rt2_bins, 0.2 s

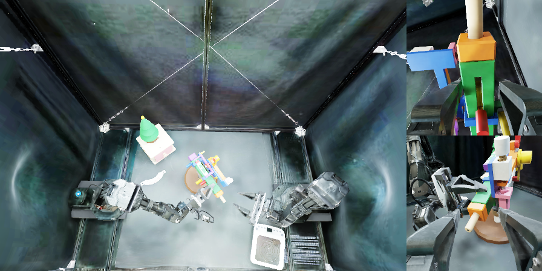R -19 -159 194, 40 91 9, 91 -39 -9, 48. L 51 -44 154, 63 -78 0, 20 16 -97, 36. Camera -217 19 1256, 44 -1 -90, 1 -100 2

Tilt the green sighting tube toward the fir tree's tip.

0 128 128 128 128 128 128 60 130 121 125 135 121 146 255
